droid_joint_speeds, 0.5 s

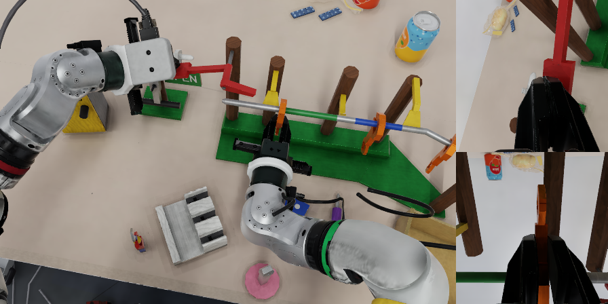R joints -91 -42 113 -6 -85 38 68, 409 -64 139, 99 2 -15, -2 100 1, 9. L joints -75 57 -40 10 -19 28 -45, 433 105 202, 68 -51 -52, -72 -33 -61, 0. Camera 75 -59 662, 45 10 -89, 22 -97 0

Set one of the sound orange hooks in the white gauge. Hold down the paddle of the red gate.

[-0.01, 0.10, -0.03, 0.05, 0.01, -0.02, 0.06, 1.00, 0.00, 0.00, 0.00, 0.00, 0.00, 0.00, 0.00, 1.00]
